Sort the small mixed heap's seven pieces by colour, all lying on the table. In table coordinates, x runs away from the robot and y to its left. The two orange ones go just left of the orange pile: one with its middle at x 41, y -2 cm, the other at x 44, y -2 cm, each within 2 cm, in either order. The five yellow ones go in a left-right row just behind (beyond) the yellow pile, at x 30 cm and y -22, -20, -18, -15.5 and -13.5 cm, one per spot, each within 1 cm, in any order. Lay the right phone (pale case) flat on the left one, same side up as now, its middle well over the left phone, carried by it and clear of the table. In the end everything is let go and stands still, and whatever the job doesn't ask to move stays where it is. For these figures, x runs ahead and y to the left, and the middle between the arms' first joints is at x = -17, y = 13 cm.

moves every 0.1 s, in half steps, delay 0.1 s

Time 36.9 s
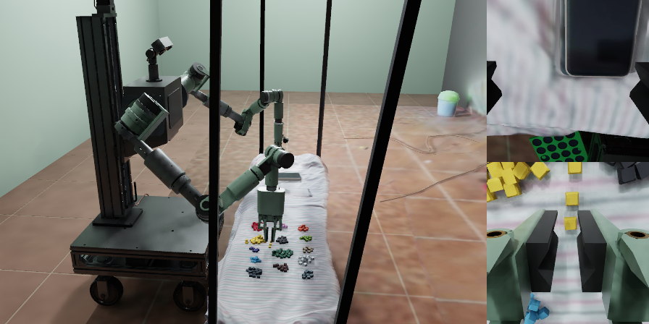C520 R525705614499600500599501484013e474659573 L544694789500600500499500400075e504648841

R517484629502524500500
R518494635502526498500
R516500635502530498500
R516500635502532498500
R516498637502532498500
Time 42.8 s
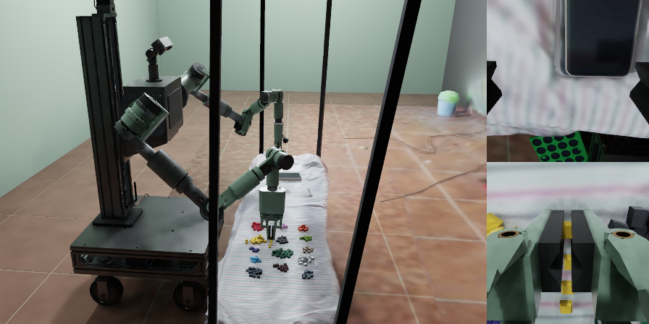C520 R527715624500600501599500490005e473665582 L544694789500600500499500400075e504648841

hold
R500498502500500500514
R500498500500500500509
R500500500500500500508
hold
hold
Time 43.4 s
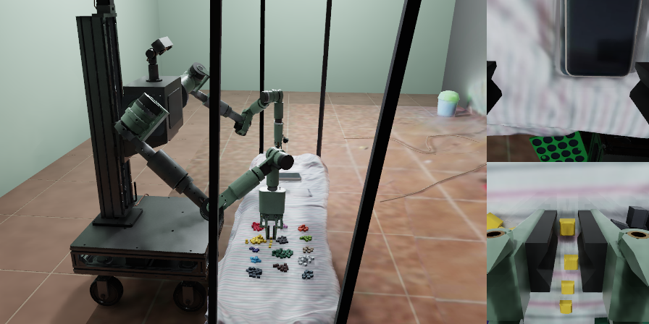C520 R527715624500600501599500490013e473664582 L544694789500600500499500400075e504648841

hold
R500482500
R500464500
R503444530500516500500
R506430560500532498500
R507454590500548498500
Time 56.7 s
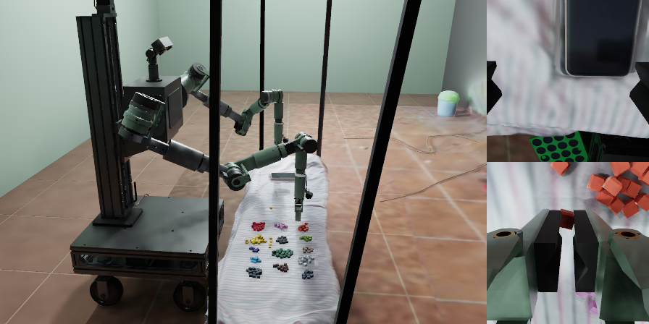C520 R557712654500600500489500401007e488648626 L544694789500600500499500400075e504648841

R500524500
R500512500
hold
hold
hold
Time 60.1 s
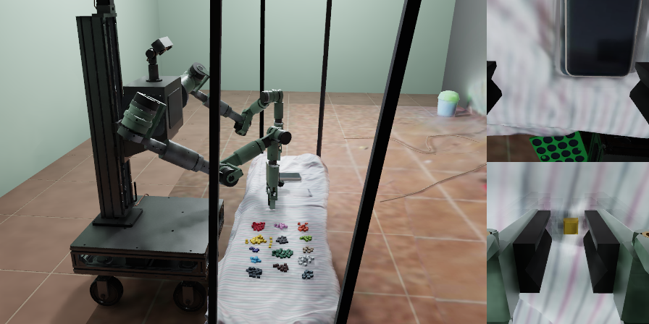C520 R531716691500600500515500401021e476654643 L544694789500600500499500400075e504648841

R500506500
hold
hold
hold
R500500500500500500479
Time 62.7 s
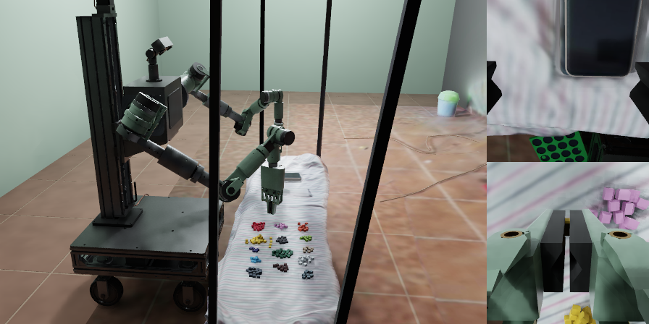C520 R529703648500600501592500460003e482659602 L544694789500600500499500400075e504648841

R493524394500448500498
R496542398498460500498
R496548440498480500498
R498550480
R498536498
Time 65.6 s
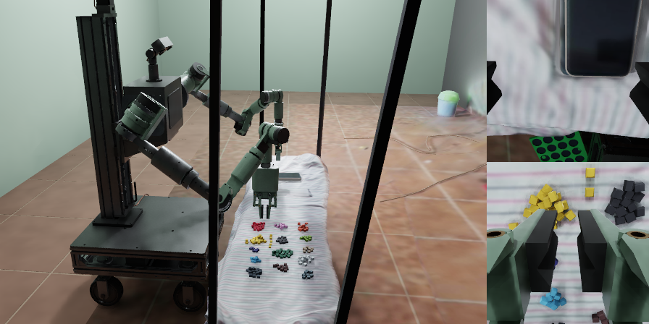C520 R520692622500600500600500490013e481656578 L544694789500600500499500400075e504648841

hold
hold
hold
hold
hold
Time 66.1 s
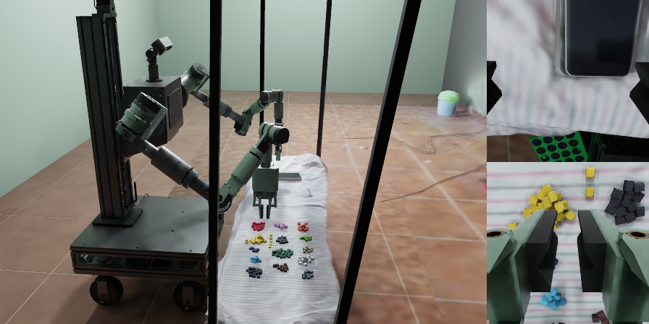C520 R520692622500600500600500490013e481656578 L544694789500600500499500400075e504648841

hold
hold
hold
hold
hold
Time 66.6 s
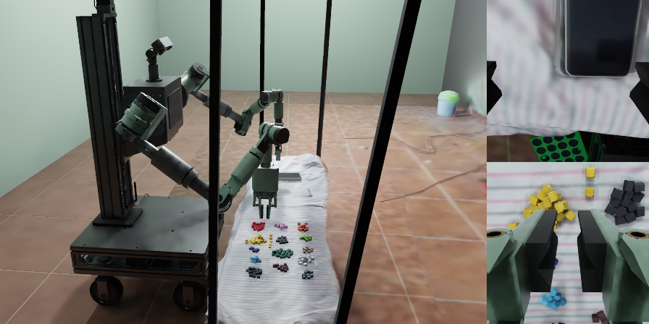C520 R520692622500600500600500490013e481656578 L544694789500600500499500400075e504648841

done
